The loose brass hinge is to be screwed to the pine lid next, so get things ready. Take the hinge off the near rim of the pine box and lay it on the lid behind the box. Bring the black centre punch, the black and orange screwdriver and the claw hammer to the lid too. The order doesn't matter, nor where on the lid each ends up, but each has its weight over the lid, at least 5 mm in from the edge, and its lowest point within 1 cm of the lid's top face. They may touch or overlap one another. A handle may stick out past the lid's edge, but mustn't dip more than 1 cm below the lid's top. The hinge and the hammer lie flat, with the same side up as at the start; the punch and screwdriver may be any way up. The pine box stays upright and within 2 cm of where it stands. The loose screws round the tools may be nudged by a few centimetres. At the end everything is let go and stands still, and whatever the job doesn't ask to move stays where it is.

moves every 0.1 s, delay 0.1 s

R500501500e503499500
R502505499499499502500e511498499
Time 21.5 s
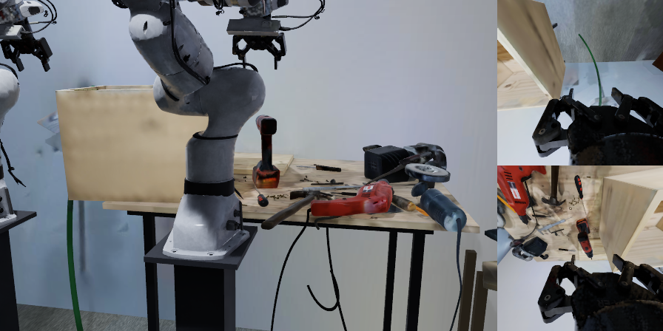C512 R509505599507588548402497520088e462462456 L331508634509590543402500520088e311462486

R503512499497498503500e523496499
R504519499496496505500e536494500
R505525500494496506500e545493502
R507532499493495506500e551494505
R506540499491494506500e556494509
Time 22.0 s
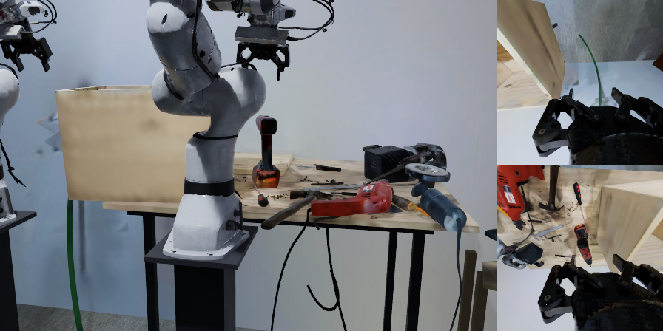C512 R511514598499591542402492515088e476460457 L331508634509590543402500520088e311462486

R504546499490494506500e559495514
R504553497488494505500e559496519
R503558495487494504500e557498524
R501561493486493503500e554499528
R501561490486493502500e549500531
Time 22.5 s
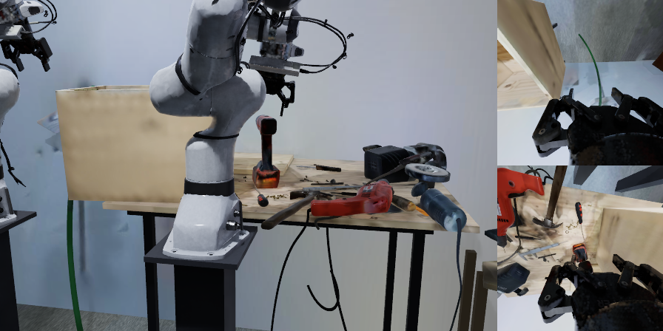C512 R512541596486597521401485506088e503457465 L331508634509590543402500520088e311462486

R501559487486494500500e542501532
R501556484487494499500e536501531
R501551483488494498500e530502529
R502544483490495498500e524502526
R503535485492496497500e518501522
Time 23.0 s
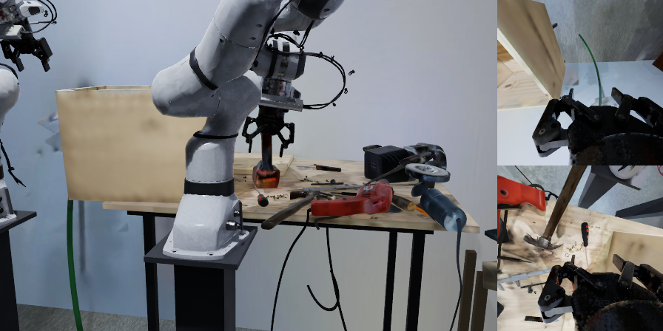C512 R512570587486599495401486498088e522457480 L331508634509590543402500520088e311462486

R503524489494497498500e512501516
R502514493496498498500e507500511
R501505498e503500505
hold
hold
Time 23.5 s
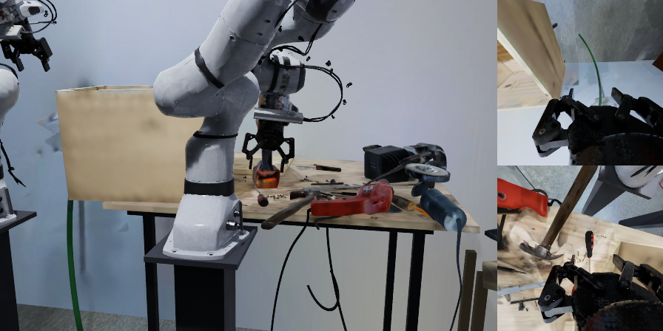C512 R512579583489599487401488495088e527458486 L331508634509590543402500520088e311462486

hold
hold
R499509495499500499460
R498517489498499498460
R496527486498499497460
R495530487499500496469
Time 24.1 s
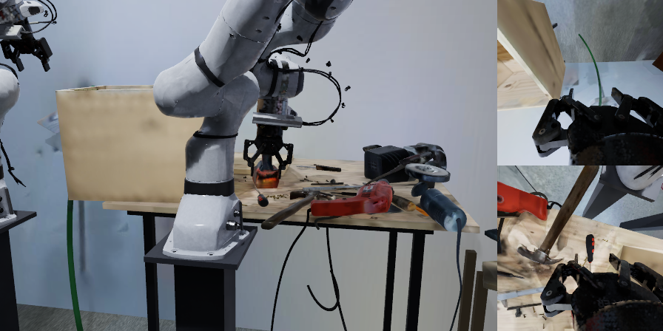C512 R512583580491598485401490495070e527457488 L331508634509590543402500520088e311462486

R497530491499500497479
R497527495500500498488
R500521499e510503519
R500517500e511506513
R501509501500500500460
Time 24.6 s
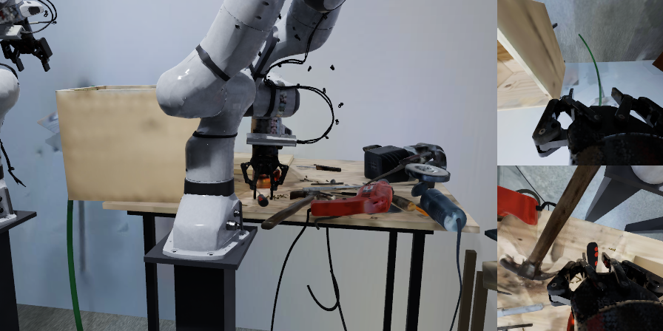C512 R510595576495599484400494495044e527453498 L331508634509590543402500520088e311462486

R500503502500500500460
R499500501500500500460
R500500499500500500469
R500493499500500501477
R500485499500500501478e497502481
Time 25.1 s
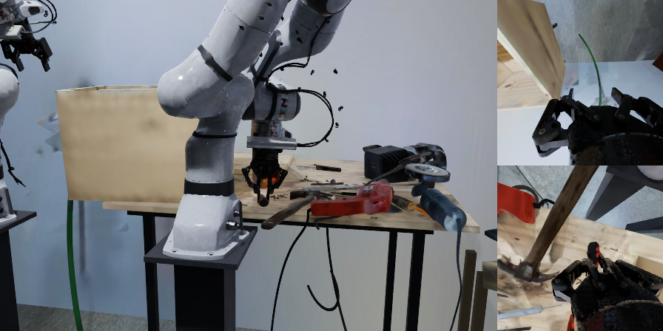C512 R510597577495599484400494495023e529455499 L331508634509590543402500520088e311462486

R502472499500500501478
R505466498
R507470497
R507479497
R502490499
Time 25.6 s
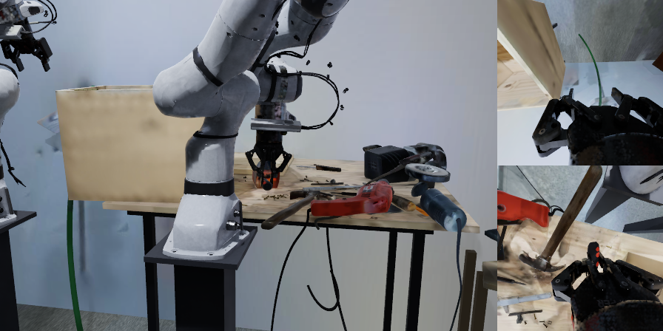C512 R513585576495599484400494495023e525456486 L331508634509590543402500520088e311462486

R500496500
hold
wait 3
R509496502501499500490
R519492504502499500490
R539485509504499502490
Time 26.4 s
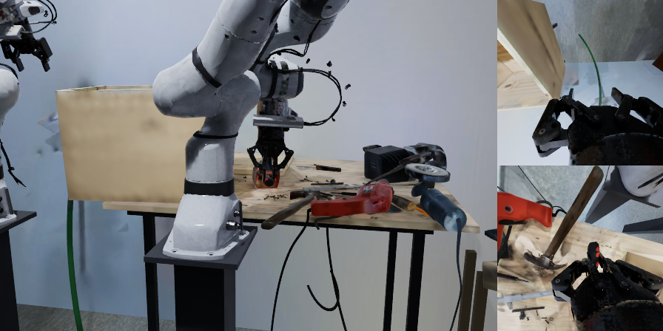C512 R516582577495599484400494494023e525457484 L331508634509590543402500520088e311462486

R549481513505498504490
R554481526506496505490
R550484537505495504490
R537490553504494503490
R528495561503494503490
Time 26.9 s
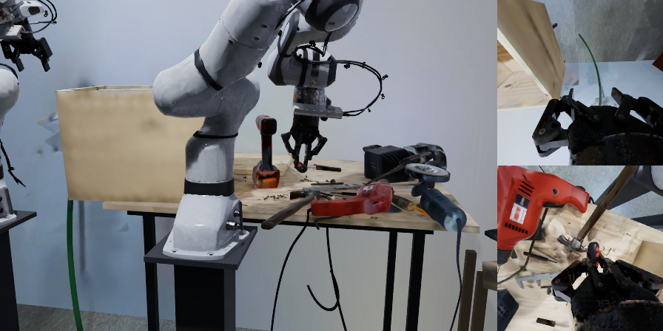C512 R538574587490599494401490488023e529462481 L331508634509590543402500520088e311462486

R515502566502492503490
R510506567502491503490
R503509567501490503490
R501510566500489503490
R497510566500488503490
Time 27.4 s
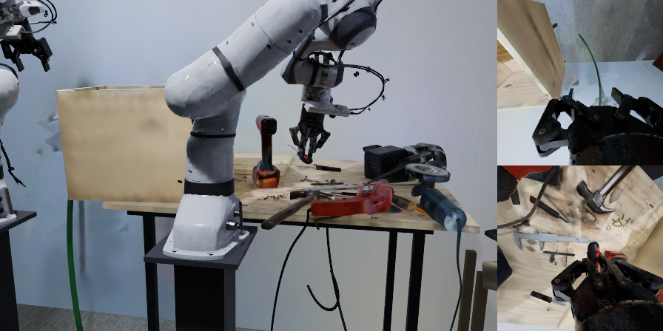C512 R545575623486599497406486471023e544470512 L331508634509590543402500520088e311462486

R495510567500488503490
R491511565499487502490
R489511565499486502490
R483509564499485502490
R480508562499484503490
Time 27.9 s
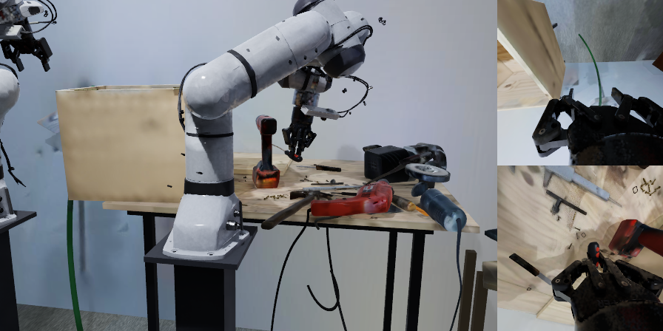C512 R539580657483598493417482448023e546485545 L331508634509590543402500520088e311462486

R471504556499482503490
R463500553500480504490
R452496541499479505490
R447495531499479506490
R449502515499483505490
